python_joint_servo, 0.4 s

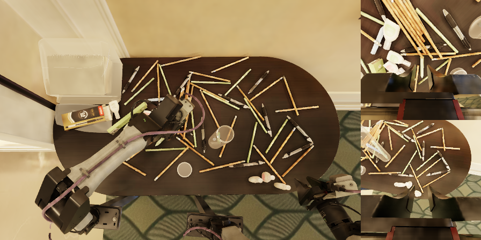R joints -76 95 74 -71 -60 -93, 192 -479 156, 83 22 -51, 26 -96 1, 37. L joints -36 113 84 -37 3 4, 348 -31 55, 31 -28 -91, -66 -75 1, 33. Camera 195 -85 822, 24 2 -97, 8 -100 0
right.servo_j([-1.335, 1.655, 1.292, -1.248, -1.039, -1.632])
right.gripper.move(0.037)
left.servo_j([-0.632, 1.974, 1.466, -0.637, 0.044, 0.073])
left.gripper.move(0.033)

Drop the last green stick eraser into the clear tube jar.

right.servo_j([-1.327, 1.653, 1.300, -1.279, -1.117, -1.631])
left.servo_j([-0.638, 2.005, 1.460, -0.637, 0.031, 0.063])
